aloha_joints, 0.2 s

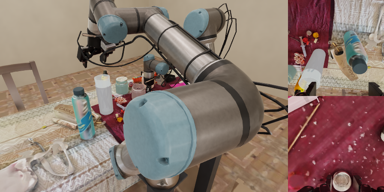R joints 88 -70 118 -137 -90 -43, 512 -136 17, 0 0 -100, -66 75 0, 40. L joints 73 -127 112 -103 -83 -17, 371 314 425, 47 -1 -88, -3 100 -2, 87. Camera -324 626 688, 66 -56 -50, -65 -76 0
[1.280, -2.209, 1.950, -1.790, -1.440, -0.291, 1.00, 1.534, -1.226, 2.054, -2.398, -1.577, -0.755, 0.46]

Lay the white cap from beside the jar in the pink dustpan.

[1.280, -2.209, 1.950, -1.790, -1.440, -0.291, 1.00, 1.533, -1.222, 2.056, -2.404, -1.575, -0.756, 0.46]
